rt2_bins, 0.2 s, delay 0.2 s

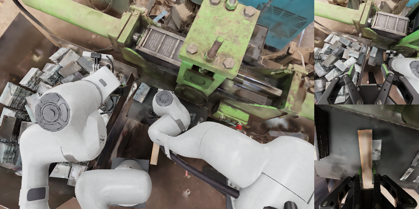R 320 158 16, 0 1 -100, -9 -100 -1, 35. L 351 355 387, 49 -2 -87, -3 -100 0, 88. Camera 135 168 996, 25 2 -97, 8 -100 0

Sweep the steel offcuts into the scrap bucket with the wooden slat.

0 125 119 128 128 128 122 196 128 128 128 128 128 128 0
